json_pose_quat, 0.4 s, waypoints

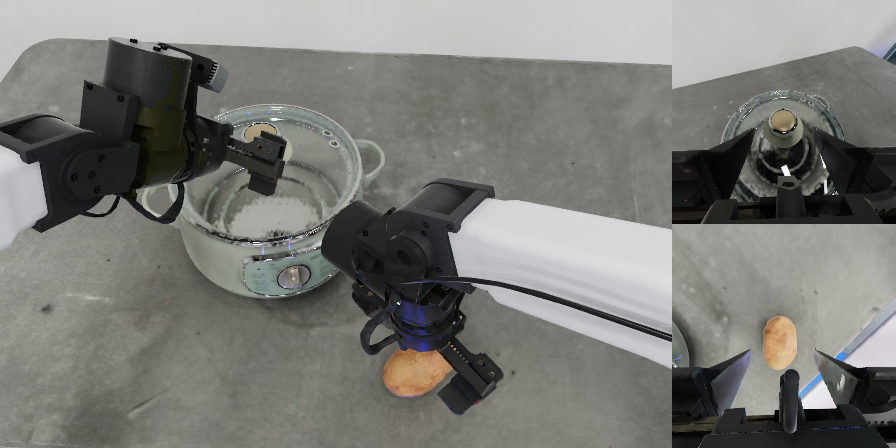R 223 -70 69, 10 -14 -98, -74 -67 2, 88. L 396 143 202, 75 -29 -59, -36 -93 0, 79. Camera -34 -1 616, 61 6 -79, 10 -99 0
{"right": {"position": [0.223, -0.070, 0.069], "rotation": [0.042, 0.912, -0.402, 0.076], "gripper": 0.088}, "left": {"position": [0.396, 0.143, 0.202], "rotation": [0.084, 0.876, -0.164, 0.445], "gripper": 0.079}}

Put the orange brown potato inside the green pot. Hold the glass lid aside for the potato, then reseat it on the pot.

{"right": {"position": [0.230, -0.070, 0.028], "rotation": [0.036, 0.909, -0.407, 0.078], "gripper": 0.084}, "left": {"position": [0.422, 0.133, 0.185], "rotation": [0.087, 0.873, -0.167, 0.449], "gripper": 0.062}}
